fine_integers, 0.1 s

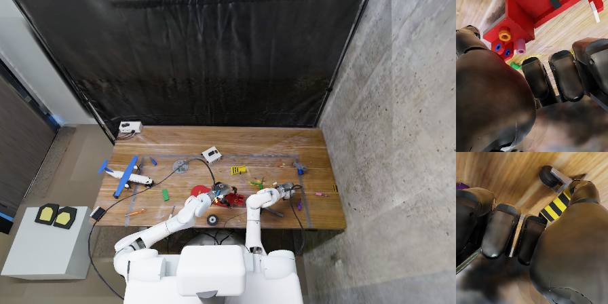R 506 -391 56, 37 1 -93, -1 100 1, 41, tips -30 -136 240, -29 -190 242, -7 -144 142, 13 -146 138, 32 -150 128. L 415 -81 108, -9 -33 -94, 96 -26 0, 72, tips -41 129 234, -43 215 235, -12 152 144, 5 158 133, 24 162 123. Camera -106 -29 1373, 55 -2 -83, -2 -100 2
50619,-39088,5570,-160,27638,136,4115,-2994,-13614,24012,-2909,-18951,24194,-744,-14409,14187,1252,-14604,13759,3215,-14972,12803,41470,-8097,10829,23075,17637,-4069,7200,-4117,12930,23406,-4344,21519,23456,-1221,15231,14399,531,15839,13302,2407,16249,12306

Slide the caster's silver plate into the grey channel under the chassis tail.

50596,-39082,5574,-155,27640,155,0,-2991,-13614,24012,-2900,-18921,24190,-744,-14409,14188,1251,-14605,13758,3215,-14973,12802,41578,-8153,10694,23085,17631,-4050,7308,-4116,12933,23406,-4344,21519,23456,-1220,15229,14404,531,15839,13302,2407,16249,12306
